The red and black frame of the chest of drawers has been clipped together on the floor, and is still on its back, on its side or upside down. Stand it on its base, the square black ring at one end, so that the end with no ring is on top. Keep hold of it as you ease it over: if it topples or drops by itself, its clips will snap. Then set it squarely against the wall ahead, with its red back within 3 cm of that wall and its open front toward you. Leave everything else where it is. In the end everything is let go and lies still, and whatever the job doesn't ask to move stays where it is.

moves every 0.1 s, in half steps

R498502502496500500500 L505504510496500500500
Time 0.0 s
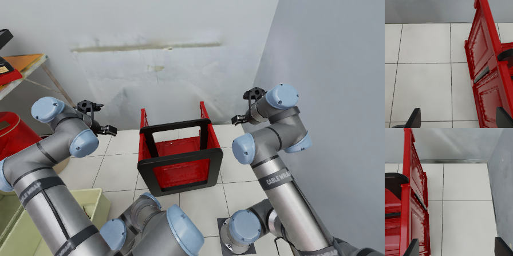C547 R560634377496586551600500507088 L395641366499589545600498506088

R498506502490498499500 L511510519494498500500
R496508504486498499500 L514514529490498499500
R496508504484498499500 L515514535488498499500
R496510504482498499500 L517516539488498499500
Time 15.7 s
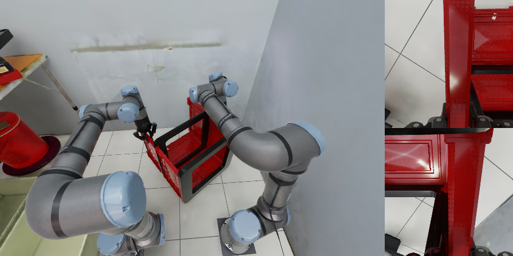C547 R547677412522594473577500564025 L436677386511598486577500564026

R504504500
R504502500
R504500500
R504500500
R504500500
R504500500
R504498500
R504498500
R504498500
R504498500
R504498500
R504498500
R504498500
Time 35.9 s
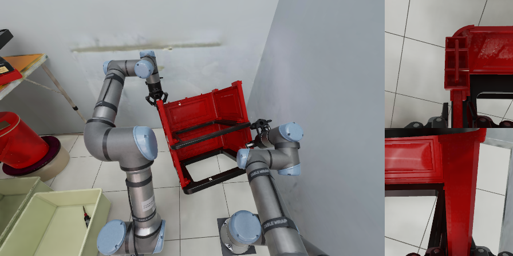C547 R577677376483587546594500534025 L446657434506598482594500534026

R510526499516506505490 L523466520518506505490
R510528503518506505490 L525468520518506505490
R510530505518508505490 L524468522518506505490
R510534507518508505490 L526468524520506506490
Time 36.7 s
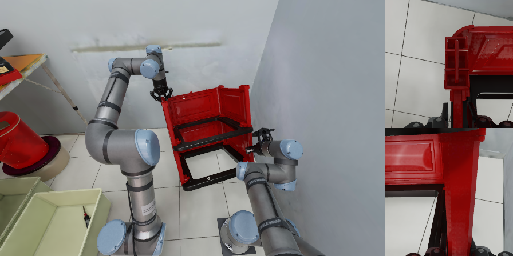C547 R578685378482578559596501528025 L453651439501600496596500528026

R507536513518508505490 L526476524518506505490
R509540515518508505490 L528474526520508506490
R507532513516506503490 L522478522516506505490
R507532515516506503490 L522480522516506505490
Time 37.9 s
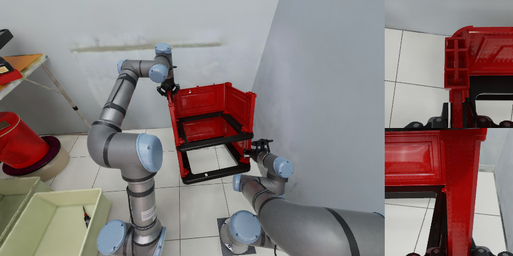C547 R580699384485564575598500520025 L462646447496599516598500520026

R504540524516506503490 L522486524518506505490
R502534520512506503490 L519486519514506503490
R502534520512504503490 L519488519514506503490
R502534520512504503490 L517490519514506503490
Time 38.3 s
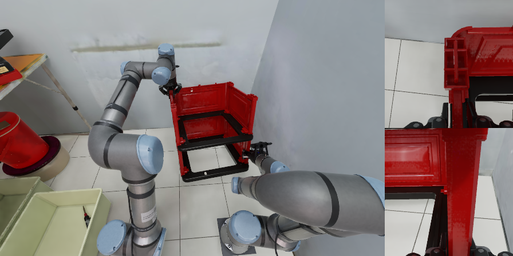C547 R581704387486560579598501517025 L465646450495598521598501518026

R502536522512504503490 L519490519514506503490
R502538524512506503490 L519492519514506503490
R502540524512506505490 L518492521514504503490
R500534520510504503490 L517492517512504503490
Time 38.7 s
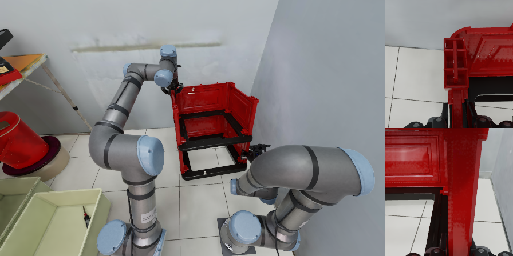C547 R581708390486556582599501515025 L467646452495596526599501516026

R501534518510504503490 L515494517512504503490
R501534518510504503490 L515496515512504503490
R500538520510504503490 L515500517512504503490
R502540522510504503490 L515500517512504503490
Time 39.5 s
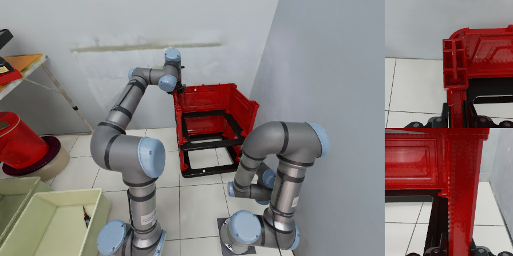C547 R581717395488549586599503512025 L471648455494594533599502512026

R502536526510504501490 L512504521512504501490
R502536528510504501490 L512504521512504501490
R502536528510504501490 L512502523512504501490
R500530524508504501490 L511502519510502501490
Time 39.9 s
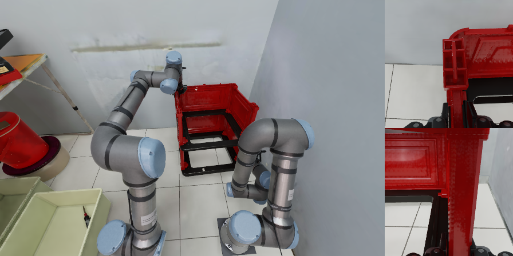C547 R582721398489546588599502511025 L472649458494593537599502511026

R502530526508504501490 L510504521510502501490
R502530528508504501490 L508506523510504501490
R502532530508504501490 L508508525510504501490
R504532532508504501490 L508508527510504501490
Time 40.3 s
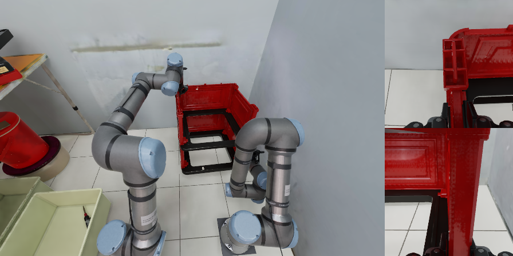C547 R582725401490543590600502509025 L474651460494591540599502510026

R504530532508504501490 L508508527510504501490
R504528530508504499490 L508508525510504499490
R502524528508504499490 L506506523510502499490
R502522524508502499490 L506506523510502499490
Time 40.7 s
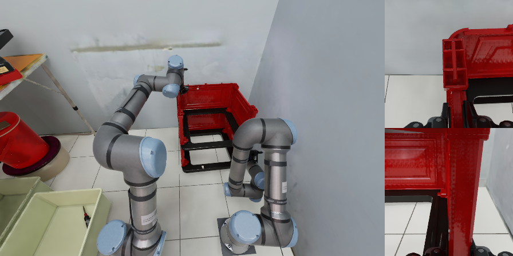C547 R582729405492540591600502508025 L474652463495590544600502508026

R502520522506502498490 L506504521508502499490
R502518520506502498490 L507504519508502499490
R503516518 L505504516506502498490
R503516518504502500490 L505502516506502498490
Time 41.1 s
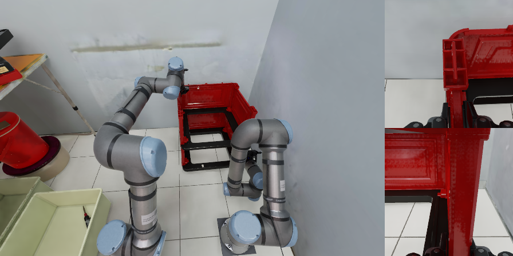C547 R582730408493538592600501507025 L475653464495589546600501508026

R503514516 L503502514506502500490
R501514514504502500490 L503502514
R501512512 L503502512
R501512512 L503502512504502500490
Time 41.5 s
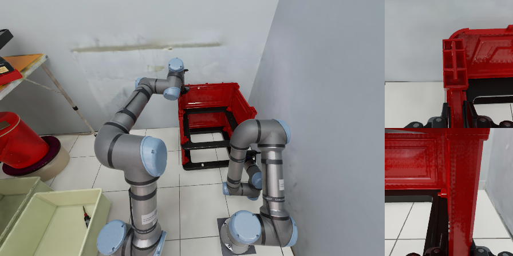C547 R583732410493536593600501507025 L475654466496588547600501507026

R501510510504502500490 L501500510
R501510510 L501500510504502498490
R501508508 L501500508
R502508506 L501500508
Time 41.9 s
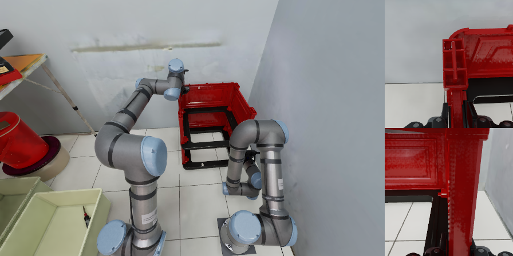C547 R583733411494535593600501506025 L476655467496588548600501506026

R502506506 L501498508
R500506506 L502498506
R500506504 L502500506
R500508502 L500500504
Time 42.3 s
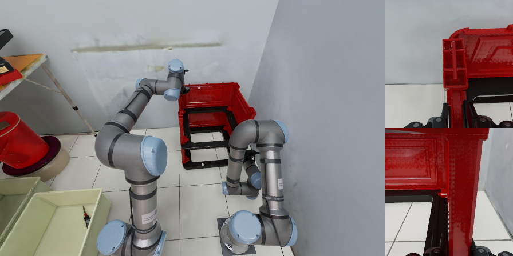C547 R583734412494535594600501506025 L476655467497587548600501506026

R500508500 L500502504
R500510500 L500504504
R500510500 L500504504
R500510500 L500504504
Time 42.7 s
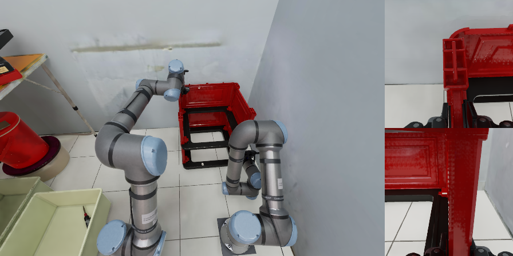C547 R583735412494535594600501506025 L476656467497587548600500506026

R500510498 L500506504
R500510498 L500504504
R500508498 L500504502
R500506498
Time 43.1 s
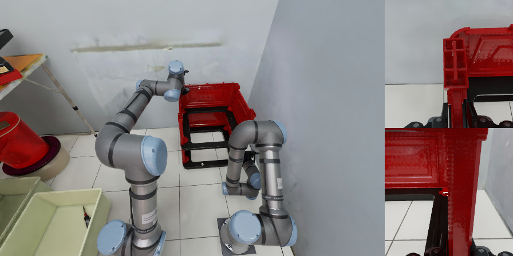C547 R583735412494535594600501506025 L476657467497587548600500506026

R500504498
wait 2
L500496502
L500496502
L500496502
L500496502
L500496502
L500496502
L500496502
L500496502
R500502500 L500496504
R500502502502500498490 L500496506502500500490
L501496508
R498502502500502498490 L501496510
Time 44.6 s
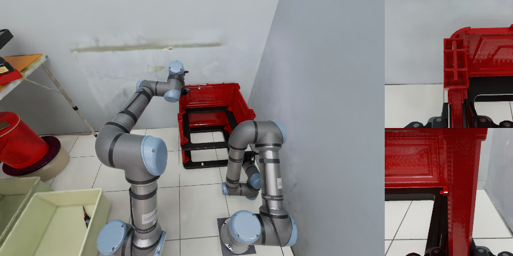C547 R583736412494534594600501506025 L476657467497587549600500506026

L501496512502502500490
R498500502 L501496512
R498500502 L501496512
R498500502 L501496512
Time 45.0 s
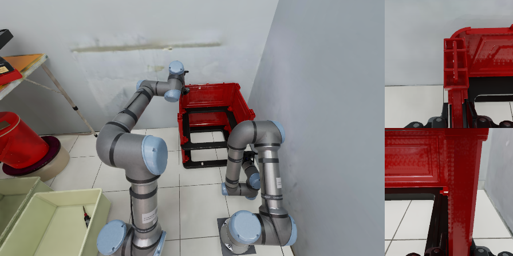C547 R583736412495534594600500505025 L476657469497587549600500505026

R498500502 L499496512
R498500502500502500490 L499496512
L499496508
L498496506
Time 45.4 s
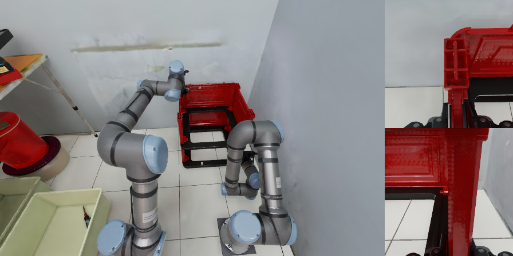C547 R582736412496535594600500505025 L476657470497587549600500505026

L498496504
L498496504
L498496504
L498496502
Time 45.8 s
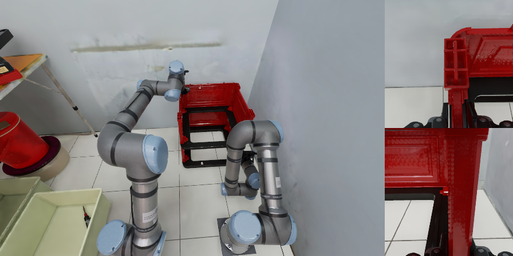C547 R582736412496534594600500504025 L476657470497587549600500505026

L500496502
L500496502
L500496502
L500496502
L498496502
L498496502
L498496502
L498496502
R500500500500500500540 L498494500502502500540
R500500498500500500540 L498494500502502500540
R500500498500500500540 L498492500502502500540
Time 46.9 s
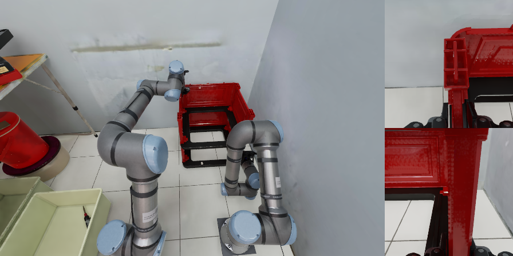C547 R582736412496534594600500504030 L476657470497587550600500505031

R500500496500500500540 L498492498502500500540
R499498488500500500533 L503490490500500500532
R499496482500500500519 L503488488498500500516
R500494476500500500505 L503484484
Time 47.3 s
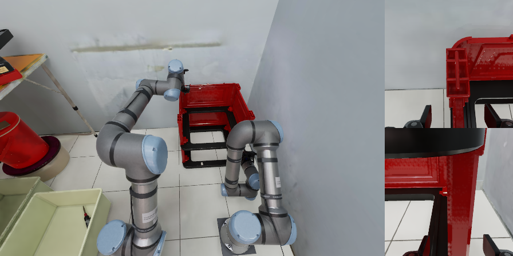C547 R583735411497534594600500504066 L476655470497586550600500505066

R498492474 L503482482
R498492474 L503478482
R498492476 L503480484
R498494480 L503484486
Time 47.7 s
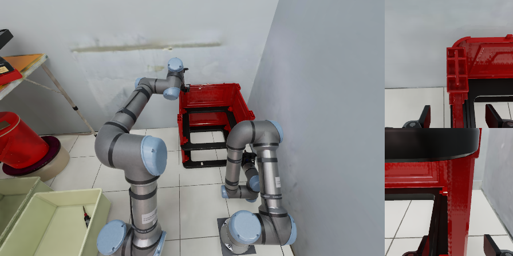C547 R583734408497534594600500503067 L476652468497586550600500505068

R497494482 L503486486
R499496484 L503488488
R499496484 L505488488
R499496484 L505488488
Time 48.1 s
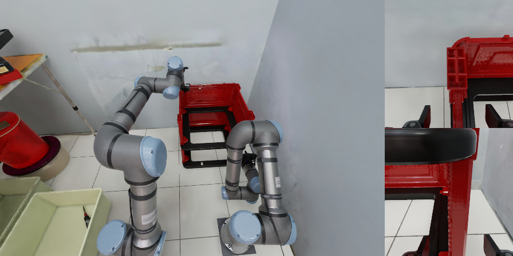C547 R583734406497534594600500503067 L476650467497587550600500505068

R499496486 L505490490
R499498486 L503490490
R499498488 L503492490
R499498490 L503492490
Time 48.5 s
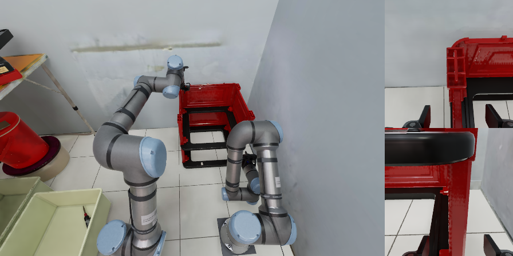C547 R583733404497534594600500503067 L476649466497587550600500505068

R499498490 L503494492
R499498492 L503494492
R499498492 L503496492
R501500492 L503496492
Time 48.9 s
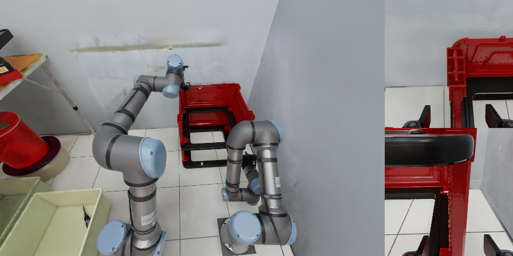C547 R583733403497534594600500503067 L476648466497586550600500505068

R501500492 L503496492
R501500492 L503496492
R499498492 L503496492
R499498492 L503496492
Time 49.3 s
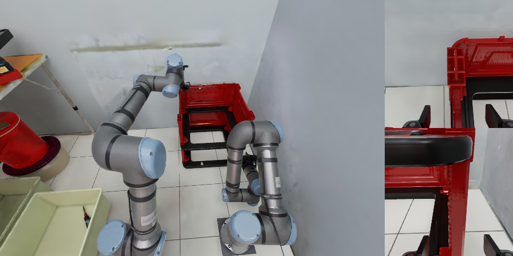C547 R583732402497534594600500503067 L476647465497587550600500505068

R499498492 L505496492
R499498492 L505496492
R498500494 L504498494
R498500496 L502498496
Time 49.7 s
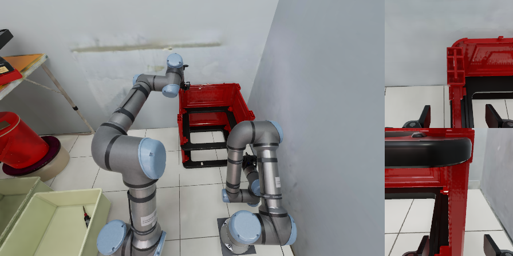C547 R583732401497534594600500503067 L476646465497587550600500505068

L502500496
L502502496
L502502496
L502502496
L502504496
L502504496
L502504498
L502504498
L502504498
L502504498
L502504496
L502506496
L502504498
L502504498
L502504498
L502504498
L502504498
L502504498
L502504498
hold
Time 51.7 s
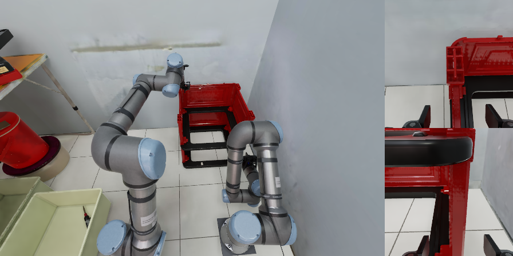C547 R583732401496534594600500504067 L476646464497587550600500505068

hold
hold
hold
hold
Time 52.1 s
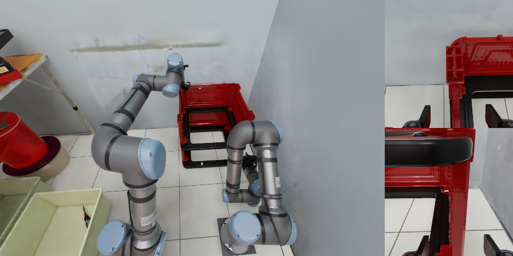C547 R583732401496534594600500504067 L476646464497587550600500505068

done
